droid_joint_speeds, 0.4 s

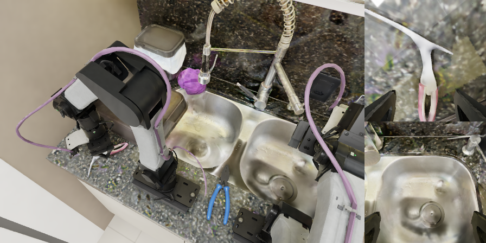R joints -5 39 37 -43 -4 -3, 232 -168 357, 71 0 -71, 0 -100 0, 89. L joints 87 91 46 -45 -2 -56, 6 398 200, -3 0 -100, 60 80 -2, 55. Camera -200 -4 876, 51 27 -82, 47 -88 0

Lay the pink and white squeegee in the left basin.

[0.00, 0.00, 0.00, 0.00, 0.00, 0.00, 0.00, 0.00, 0.09, -0.05, 0.14, 0.00, 0.00, 0.37]
